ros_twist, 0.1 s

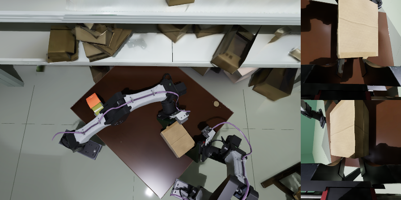R 186 -216 48, 4 85 -52, 65 -42 -63, 46. L 265 -76 41, -60 -55 -58, -80 49 35, 50. Camera 73 -57 1039, 27 12 -96, 39 -92 0

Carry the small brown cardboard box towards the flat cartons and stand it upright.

right_twist: {linear: {x: 0.000, y: 0.000, z: 0.000}, angular: {x: 0.00, y: 0.00, z: 0.00}}
right_gripper: {position: 0.047}
left_twist: {linear: {x: 0.000, y: 0.000, z: 0.000}, angular: {x: 0.00, y: 0.00, z: 0.00}}
left_gripper: {position: 0.050}
